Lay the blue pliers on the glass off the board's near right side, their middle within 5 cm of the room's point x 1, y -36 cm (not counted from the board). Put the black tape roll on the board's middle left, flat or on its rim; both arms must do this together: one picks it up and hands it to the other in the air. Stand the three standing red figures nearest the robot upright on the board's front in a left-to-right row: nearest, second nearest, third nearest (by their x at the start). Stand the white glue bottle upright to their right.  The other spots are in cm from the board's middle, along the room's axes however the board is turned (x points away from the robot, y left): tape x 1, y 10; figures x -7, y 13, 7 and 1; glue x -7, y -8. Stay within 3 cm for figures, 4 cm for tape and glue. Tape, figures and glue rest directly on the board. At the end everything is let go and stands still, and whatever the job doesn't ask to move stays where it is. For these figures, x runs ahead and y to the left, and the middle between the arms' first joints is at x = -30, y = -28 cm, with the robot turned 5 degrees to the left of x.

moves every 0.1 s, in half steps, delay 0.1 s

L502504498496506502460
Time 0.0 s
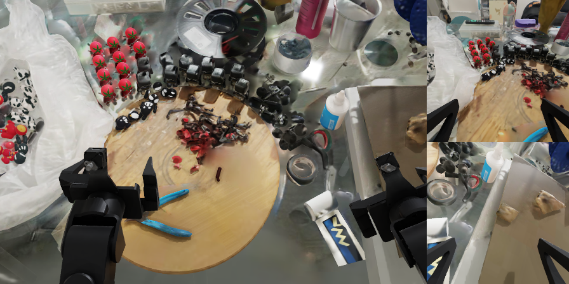C560 R574679332505563577588461527099e598667223 L462672340507534594600496494099e443673221

R502496502 L502506496492512506460
R502496502 L502510492487522511460
L504514492481532515475
L504514492477540521492
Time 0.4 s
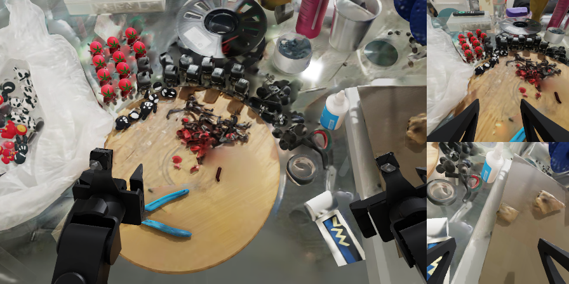C560 R574679332505563577588461527099e598667223 L465676337519545587598500479041e436671223

L506512496475546523500
L506516494473548523500
L504522494473546525500
L504524494471546525500
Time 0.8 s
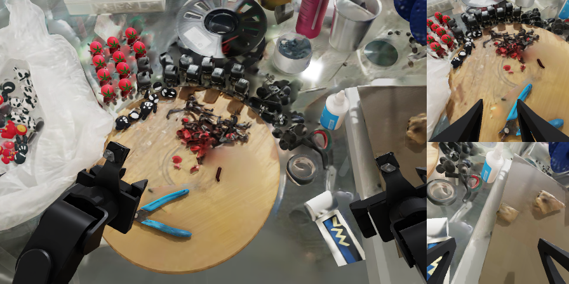C560 R574679332505563577588461527099e598667223 L469681333540568562581506441040e419664234

L506526494471546523500
L500522500475542523500
L500524496475538521500
L500520498479530517500
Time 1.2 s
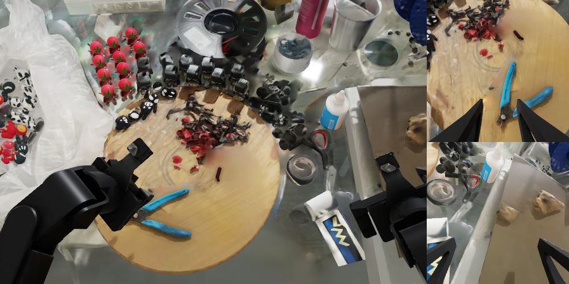C560 R574679332505563577588461527099e598667223 L472685331544582537560504420040e412658246

L498516500483524513500
L494510500488516509500
L492506502492510508500
L492502502496504504500
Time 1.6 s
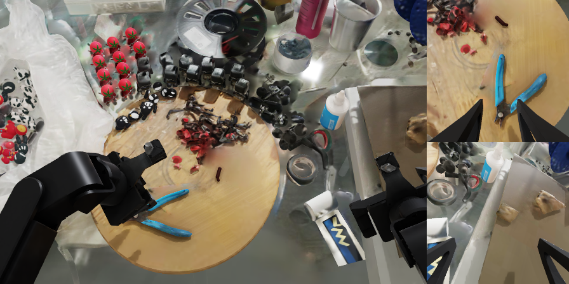C560 R574679332505563577588461527099e598667223 L472688330542588523548500412040e410654254

L494498504e487484513
L492496504e486486509
L490496504
L494492506
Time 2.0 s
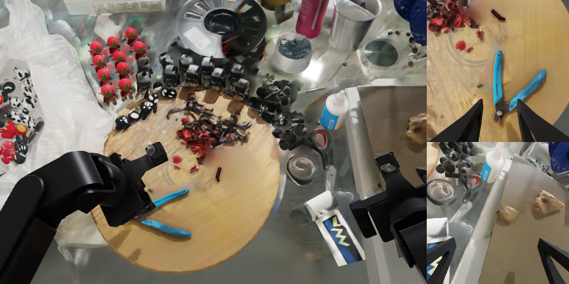C560 R574679332505563577588461527099e598667223 L472689329542588522547500412040e409653255

L494494506
L496494504
L494498502
L496498500
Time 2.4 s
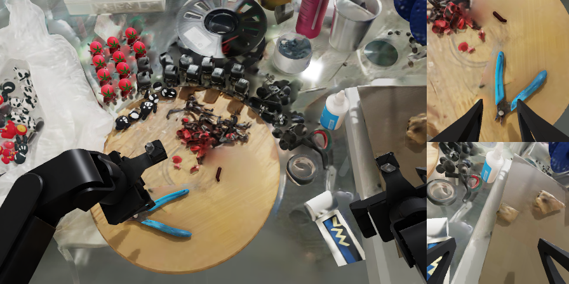C560 R574679332505563577588461527099e598667223 L472688330542588523547500412040e409652255

hold
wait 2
L506516504500498500500
L512532505500494500500
L516550505498492502500
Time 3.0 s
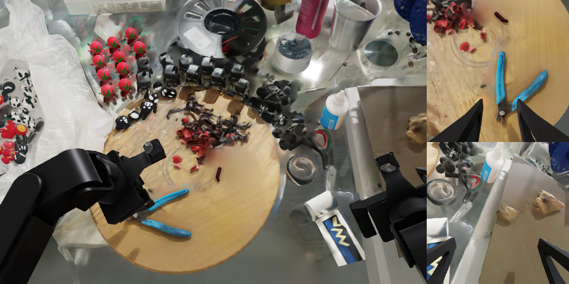C560 R574679332505563577588461527099e598667223 L471689332540588525550502413040e410653256

L530556498496494498500
L530550494
L522544493
L514536493
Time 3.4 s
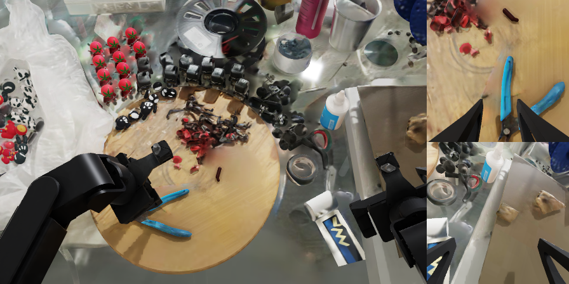C560 R574679332505563577588461527099e598667223 L474696334540588526553501415040e413655256

L514528491
L514520491
L512516491
L511514489
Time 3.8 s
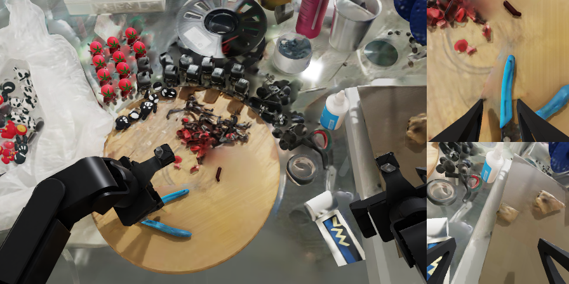C560 R574679332505563577588461527099e598667223 L475698334540588525553500415040e414655256

L509512490
L509510490
L510510492
L510508494
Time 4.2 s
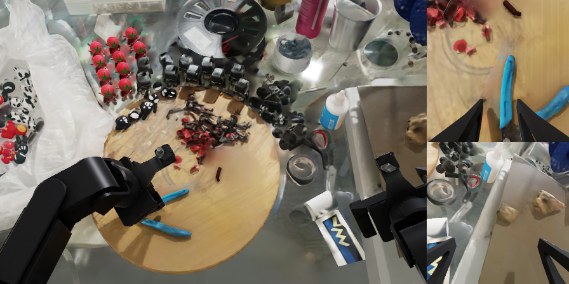C560 R574679332505563577588461527099e598667223 L475699334540588525553500415040e414655256

L506508494
L500506494
L498506496
L498506496
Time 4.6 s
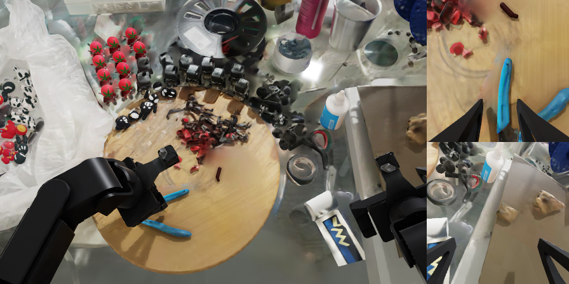C560 R574679332505563577588461527099e598667223 L476699333540588525552500415040e415656256

L500504496
hold
hold
hold
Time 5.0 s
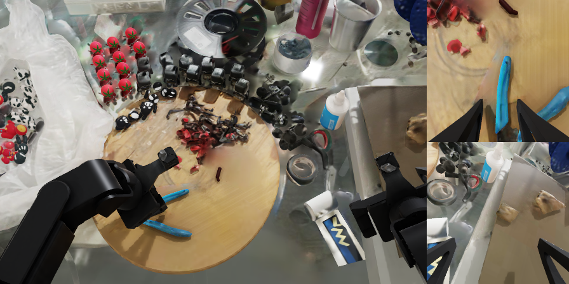C560 R574679332505563577588461527099e598667223 L476700333540588525553500415040e415656256

hold
L500498500500500500460
L500498500500500500460
L500498502500500500475
L500498502500500500489
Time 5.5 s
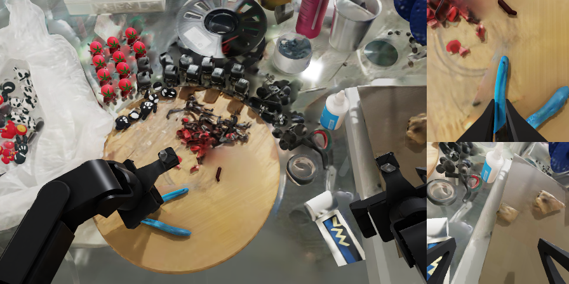C560 R574679332505563577588461527099e598667223 L476700333540588525552500415012e415656256

L500498502500500500489
L500498502500500500489
L502482502
L500466502
L514448497
L528432493
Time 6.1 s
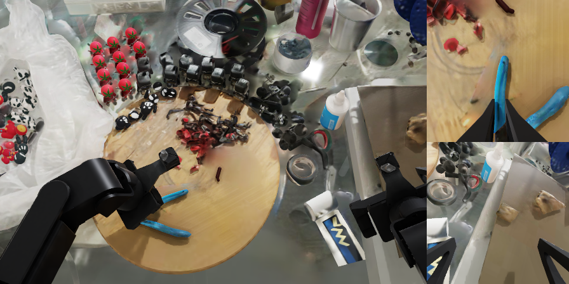C560 R574679332505563577588461527099e598667223 L476697331538590522553498415012e416657256

L563440477506496496490
L594456465508492496490
L623482440504490496490e567544477
L633496427502488494490e575544472
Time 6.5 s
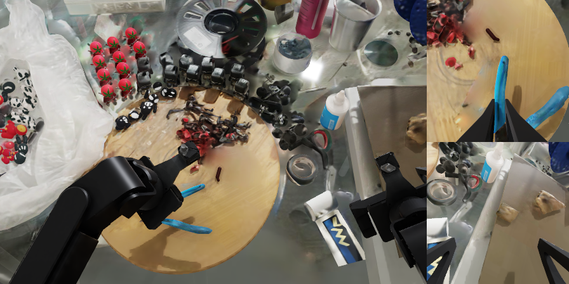C560 R574679332505563577588461527099e598667223 L491690326536589528561500421012e424662253

L631498427502490498490
L633498429500488496490
L637496431500488492490
L629500431500488494490
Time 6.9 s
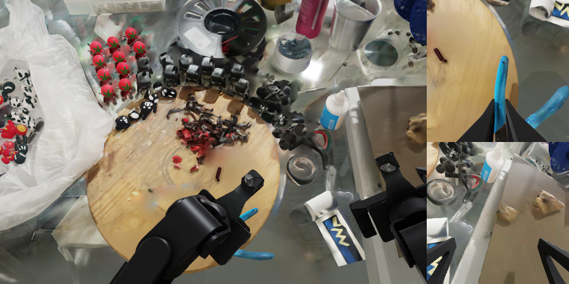C560 R574679332505563577588461527099e598667223 L515691314532589533570501428012e442670247

L617512434500488496490
L611520436498490496490
L582542450496494498490e551506481
L554560463e524502495
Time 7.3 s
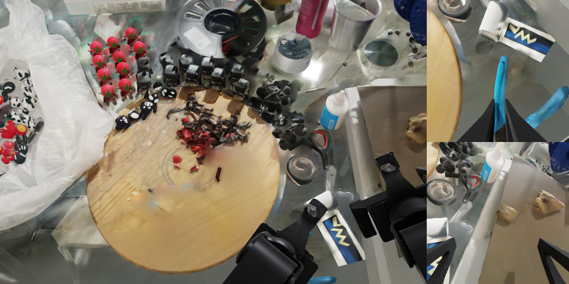C560 R574679332505563577588461527099e598667223 L537692303533587537576499435011e459674240

L515562483496502506490
L498556494496498506490
L492540498
L492530496e485498513
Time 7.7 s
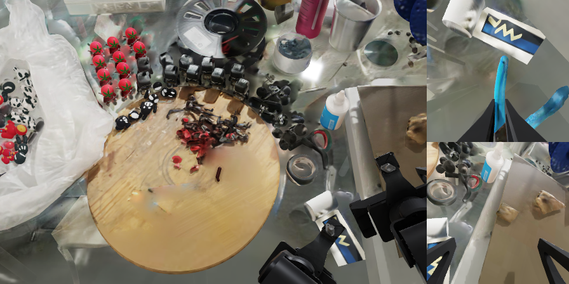C560 R574679332505563577588461527099e598667223 L540702301531588536576500435011e461674239

L492518498e485498515
L494510498
L491504510
L489504511
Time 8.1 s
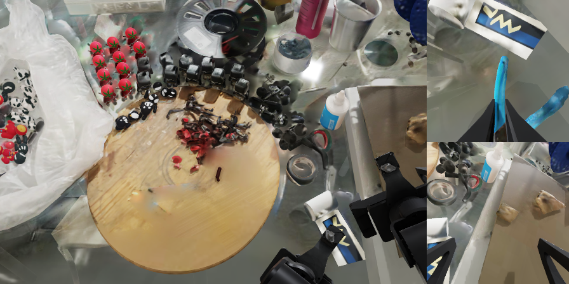C560 R574679332505563577588461527099e598667223 L540703299531588535576499435011e461674239

L489504511
L489504511
L489504511
L492502508
L494504504
L494504504
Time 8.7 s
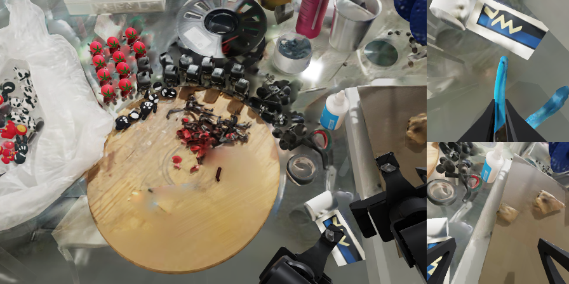C560 R574679332505563577588461527099e598667223 L540703300531588536575500434011e460674240

L494504504
L494504504
L494502504500500500530
L494502502500500500530
L496502500500500500524
L508494496500500498506
L512492495
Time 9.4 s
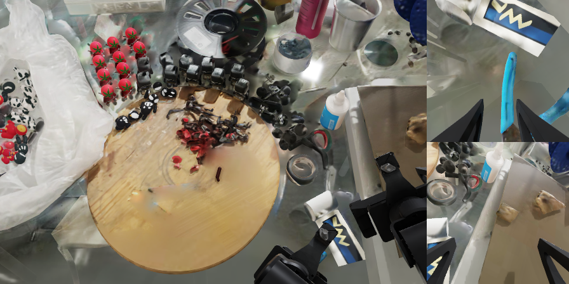C560 R574679332505563577588461527099e598667223 L538705301530589536576501435039e459674240

L510494496
L508494496
L508496496
L506498498
L502484496
L496470496
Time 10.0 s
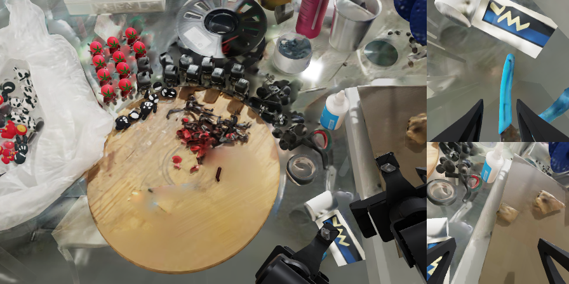C560 R574679332505563577588461527099e598667223 L538704300530589535576501435039e459674240

L492440502500500496500
L486418509498498494500
L474402531487490485500e484492543
L463394552479484475500e481486561
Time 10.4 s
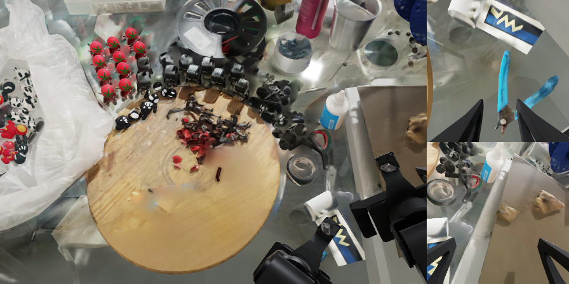C560 R574679332505563577588461527099e598667223 L536690300535590524577487438039e458672245

L452402573477480473540
L443424569469478472540
R488500507496496500460 L443440567465476474539e402444627
R479502511490494501460 L430442580473482485520e400436619
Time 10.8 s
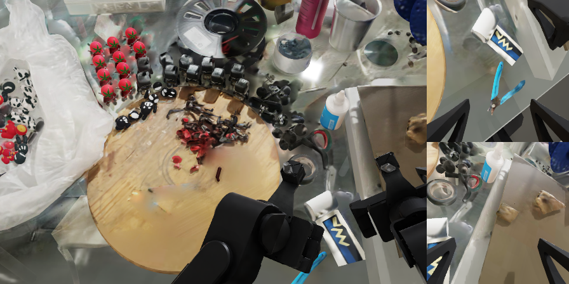C560 R574679331504564576588461527085e598666225 L530677309551586507579457456083e453668257

R457498526482486505460 L441442571469480478509
R440496535476480507472 L449446565465478474500
R424500546470478506488 L445450567461476474500e450456549
R410506549462474506500 L434452579463476478500e446452549
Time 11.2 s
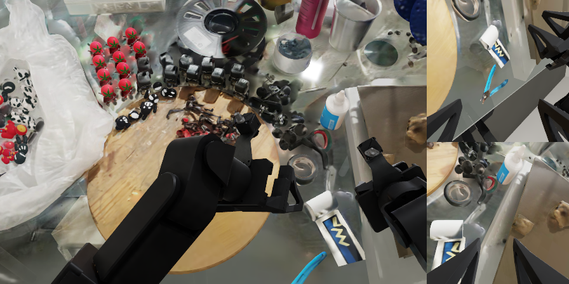C560 R563679336493579561583471547036e596664239 L521663320570571489569429485091e440658273

R395512555460470510500 L432452584465476480500
R397516555460472510500 L442452575461474476500
R416540544460474506500 L445452569459476474500
R428558534462476506500e479462591 L440452573461476476500e464458532
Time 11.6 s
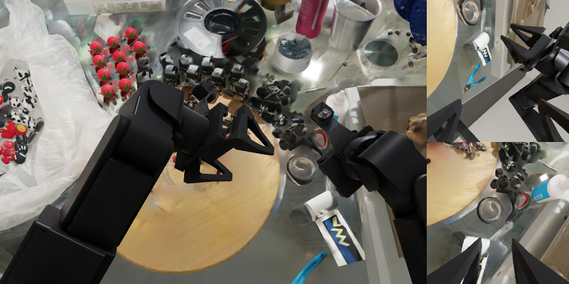C560 R547680344479590539574488567036e592661257 L513653331583553483556418513091e435652279

R453574518470484504500e493468562 L440458571465478480500
R475576513478490499500 L443462565469478484500
R488564503486496499500 L458468550473482483500
R488548503492498500500 L466474540479486487500e475472517
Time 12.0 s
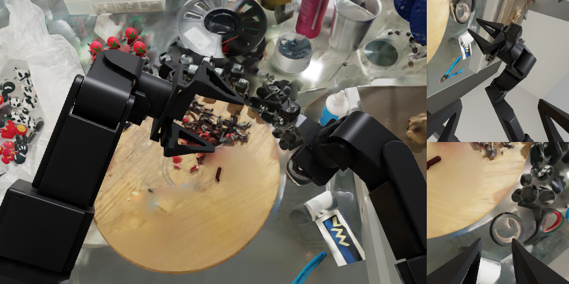C560 R541694347475594524568500573036e590656266 L505644342593534483538417541091e430646284

R482528503 L472480531486490491500e471470515
R484522503 L467492528492492500500
R482510503e501492512 L483496515494496500500
R482504503e501492512 L492498506
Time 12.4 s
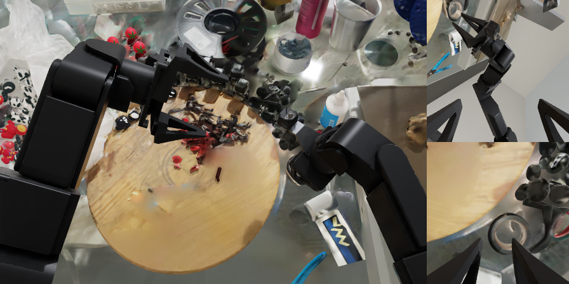C560 R540698347475594523568500573036e590656267 L502643345594530485534419547091e428644286

R488498503 L494496504
R500498506 L494494504
R500498506 L494494504
R502498506 L494496504
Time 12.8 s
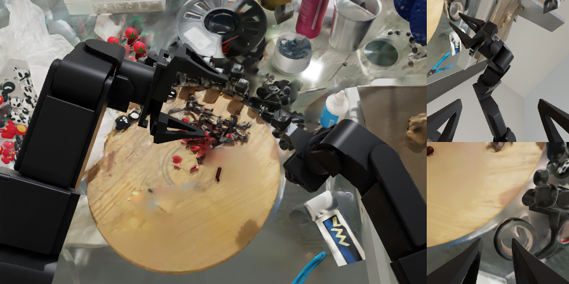C560 R539697347475594522567500574036e590655268 L502642345594530485534419547091e428644286

R500500504 L494496504
L494498504
L496500502
hold
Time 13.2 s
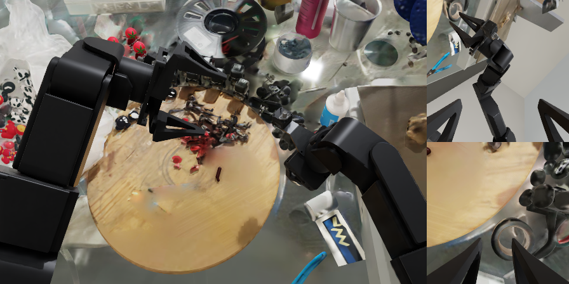C560 R539698347475594522567500574036e590655268 L501642346594530485534419547091e428643286

hold
hold
R498504502
R498510502
R500514500
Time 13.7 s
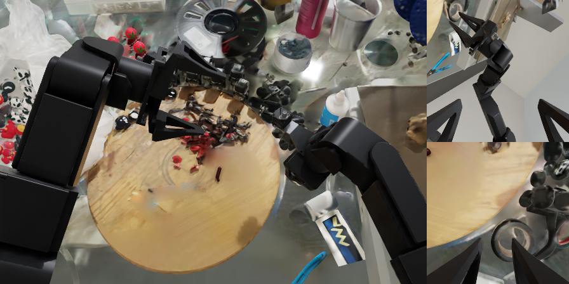C560 R539698348474594523568501574036e590655269 L501642346594530485534419547091e428643286

R500516500
R500516500
R500516498
R500514498
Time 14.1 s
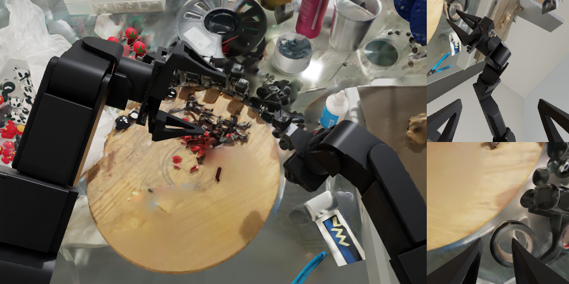C560 R539701348474594522568501574036e590655269 L501642346594530485534419547091e428643286

R500514498
R500516498e506496502
R500514498e506496502
R504510498
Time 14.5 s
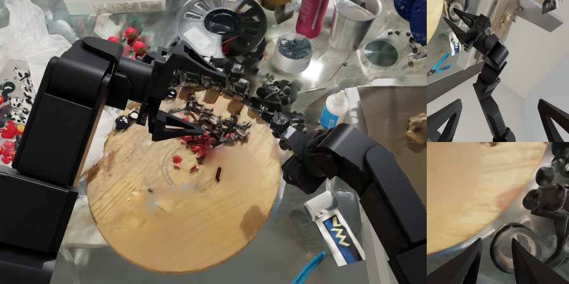C560 R538703347474594522567501574036e590655269 L501642346594530485534419547091e428643286

R508506502
R508504500
R508502500
R506502500
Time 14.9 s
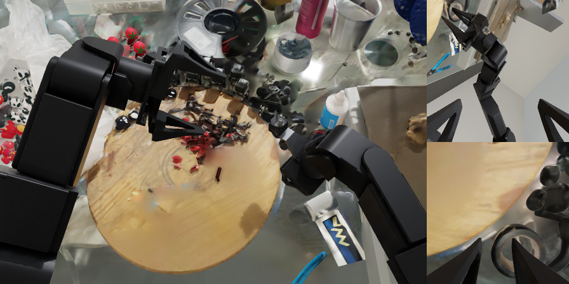C560 R538704348474594522567501574036e590655269 L501642346594530485534419547091e428643286

R506502500
R508502500
R506502500
hold
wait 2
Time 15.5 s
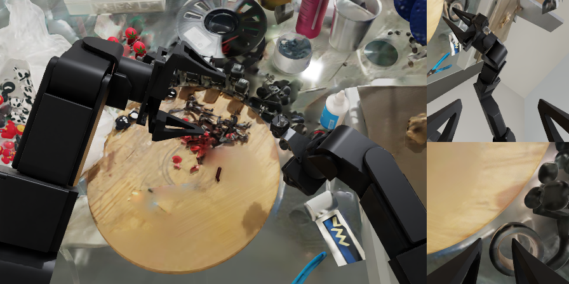C560 R539704348474594522567501574036e590654269 L501642346594530485534419547091e428643286

R500500500500500500465
R500500500500500500465
R500500500500500500479
R500502498500500500489
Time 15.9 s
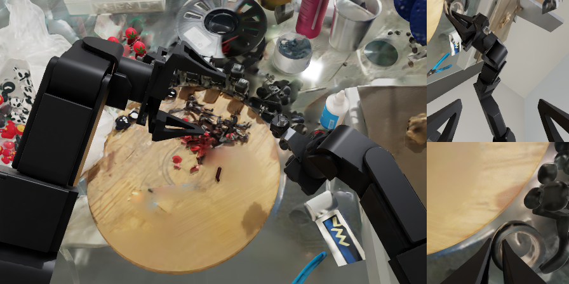C560 R539704348474594522567501574012e590654269 L501642346594530485534419547091e428643286

R500502498500500500489
R500502498500500500489
R502486498
R504472498
R506442502504502508490
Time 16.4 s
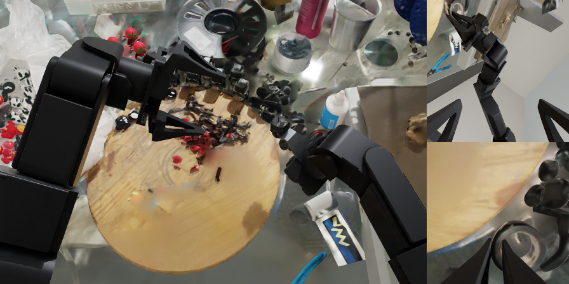C560 R540703347476595521567501574012e591654269 L501642346594530485534419547091e427643286

R506418504509504516490 Le474482503
R504408504518510533490 Le468476506
R498416498522514547490 L488506507502498506500
R495434484521516551490 L496498508
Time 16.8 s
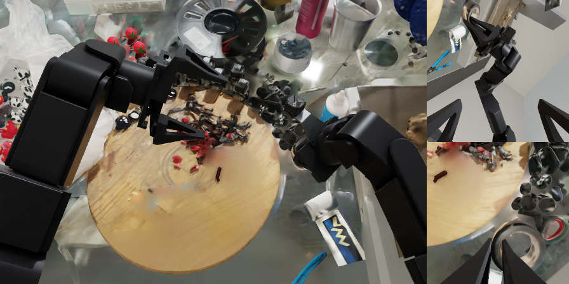C560 R539686349459585532570507571012e594656264 L501642345594530484534419548091e425641287

R489438481521516553490e513530433 L502500504
R481434483523518553490e501532434 L504502500e476476507
R481436481522516549490 Le474474507
R473436477521516553490 L488510503500500508500
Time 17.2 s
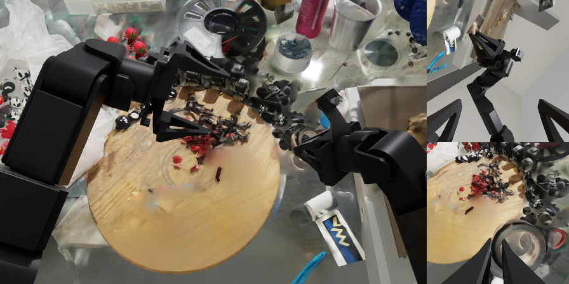C560 R537674347437560550573523564012e595662252 L502642345594530484534419547091e423639287

R463438478521516555490 L494498504
R455436476521514557490 L510498499
R459438476521514557490 L516498497
R465438478521516555490 L526502493
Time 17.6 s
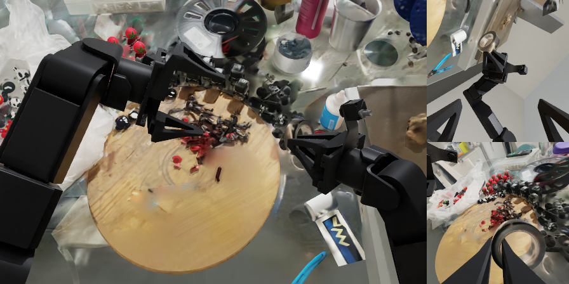C560 R531662344428525564568540561012e587668242 L501643346594531486534419548091e422638287

R465440478519514555490 L534506492
R467444478518512549490 L547510486
R475452481516512543490 L549514484
R481460485512510537490 L541514484
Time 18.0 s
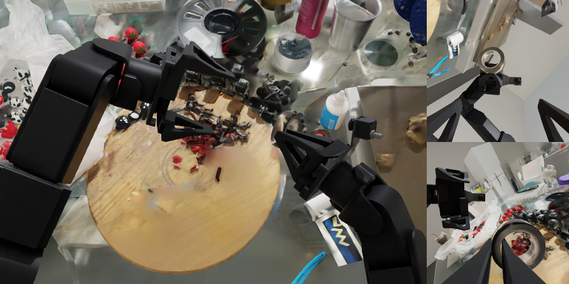C560 R525651341431492572559552562012e576672234 L506643346594531487533418547091e425639288

R483468487510508532490 L535516482
R490476491507508524490 L527518485
R496486492503506518490 L525518483
R500494494501504512490e501500490 L517518485
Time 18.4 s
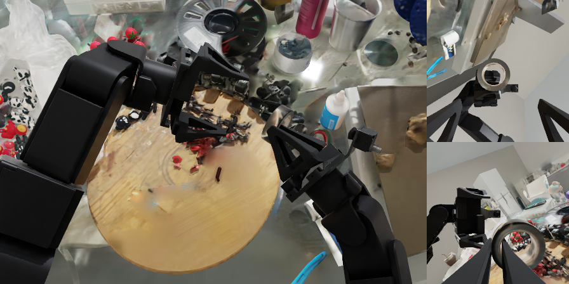C560 R522646340436478574553557563012e570674232 L510643346594530487533418547091e427640289

R502498496498502506490e510500494 L513516485
R496502490 L511516485
R502498492 L511516485
R502496492 L511516485
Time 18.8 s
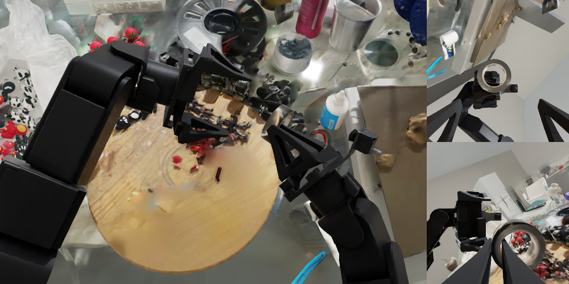C560 R522646340438477575553558562012e570674231 L511644346594531487533418547091e428640289

R502496494 L507510488
R502498494 L506502494
hold
hold
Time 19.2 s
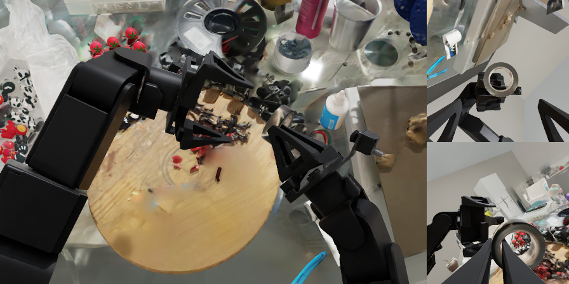C560 R522646339438476575552558562012e570674231 L511646345594531486534419548091e428641288

hold
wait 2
L520506497
L538510494
L557516487
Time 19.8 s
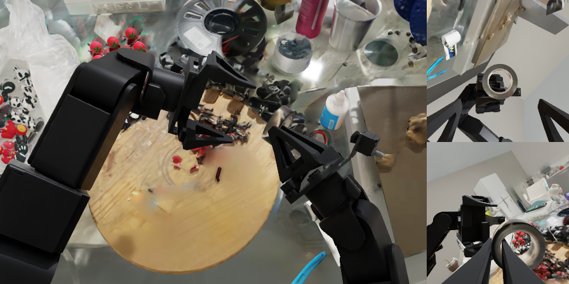C560 R522646339438476575552558562011e570674230 L516646344594530486533419548091e431642288

L559520487
L546518490
L532514494
L518514501
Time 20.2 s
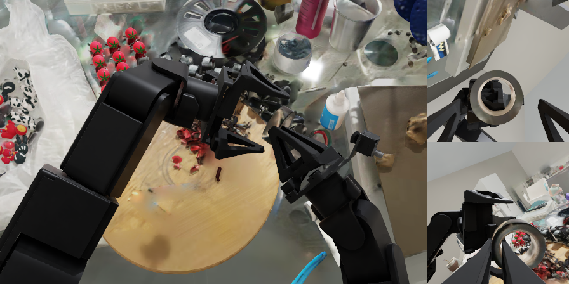C560 R522646339438476575552558562011e570674230 L525648341594529484533418547091e437645289

L512512501
L504512504
L498510504
L496510504500498502460
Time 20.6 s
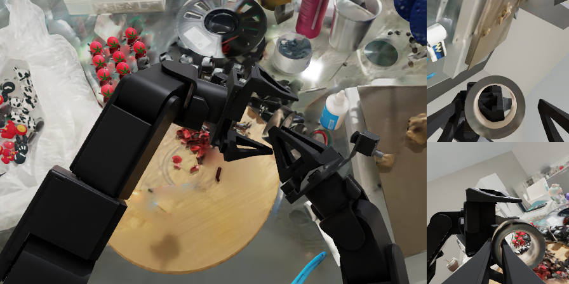C560 R522646339438476575552558562011e570674230 L527648341594529484533418547085e439645289

L496508504500498502460
L496508504500498502460
R496504500 L496502506500498502460
R496502500 L496502506500498502460
